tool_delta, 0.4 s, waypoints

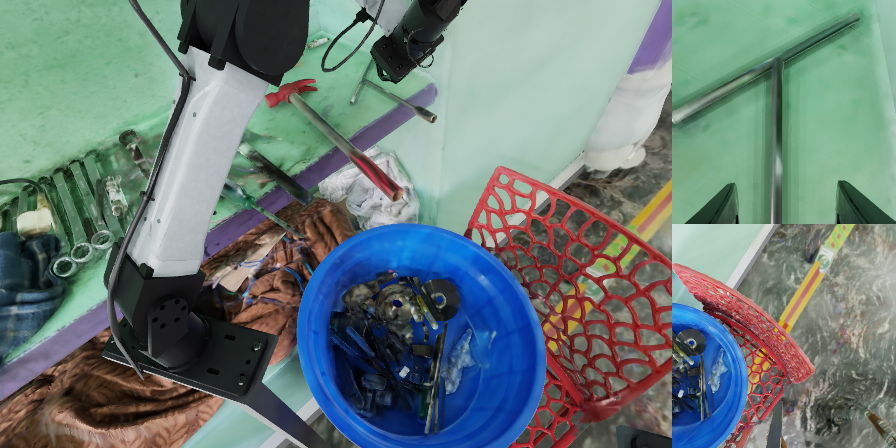R 413 103 245, 13 88 46, 95 2 -31, 98. L 46 341 619, -28 74 61, 78 -20 60, 41. Camera 410, -12 77 62, 99 15 0

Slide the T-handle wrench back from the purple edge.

R500500500 L490499528500501503495
